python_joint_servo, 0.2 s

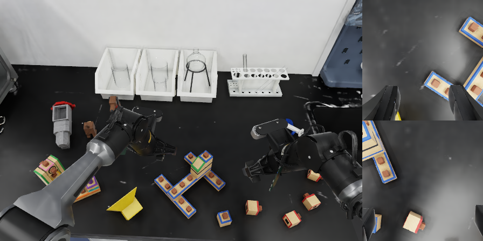R joints 16 92 -76 5 57 -9, 356 -174 185, 39 16 -91, 42 -91 2, 88. L joints -23 109 -92 1 61 -13, 405 130 144, 31 -9 -95, -20 -98 3, 44. Camera -1 24 766, 65 3 -76, 5 -100 0
right.servo_j([0.284, 1.599, -1.321, 0.086, 0.992, -0.158])
right.gripper.move(0.088)
left.servo_j([-0.408, 1.901, -1.605, 0.023, 1.072, -0.219])
left.gripper.move(0.044)

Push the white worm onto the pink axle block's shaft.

left.servo_j([-0.333, 1.872, -1.645, 0.045, 1.095, -0.297])
left.gripper.move(0.058)
